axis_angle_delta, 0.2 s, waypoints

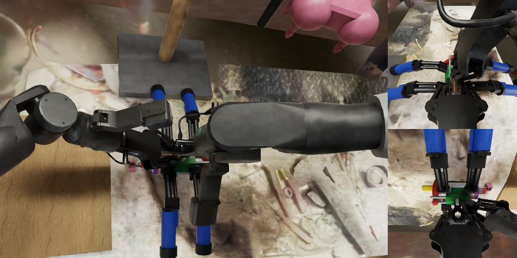R 394 7 119, 29 -2 -96, 2 100 -2, 26. L 397 34 100, -3 -88 -48, -100 4 0, 21. Camera 154 193 707, 43 -30 -85, -11 -95 28

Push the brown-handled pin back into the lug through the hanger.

right position: 0.0 0.0 0.0; gripper: 0.0
left position: 0.2 0.3 -0.1; rotation: 0.78 0.05 0.62 0.6; gripper: 2.2
